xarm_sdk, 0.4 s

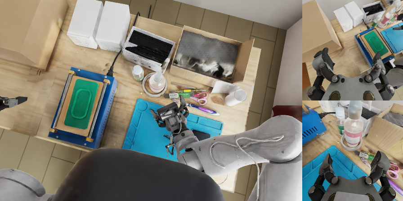R 365 -6 57, 72 60 -35, 65 -76 6, 119. L 253 443 261, 74 -32 -60, -41 -91 -2, 121. Camera 204 3 913, 17 5 -98, 28 -96 0
right.set_servo_cartesian([364.9, -5.7, 56.8, 170.9, -69.4, 49.2])
right.set_gripper_position(842)
left.set_servo_cartesian([253.1, 442.6, 261.3, -178.1, -53.4, -25.6])
left.set_gripper_position(850)

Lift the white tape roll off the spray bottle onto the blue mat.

right.set_servo_cartesian([370.5, 4.3, 57.5, 163.9, -72.3, 58.0])
right.set_gripper_position(848)
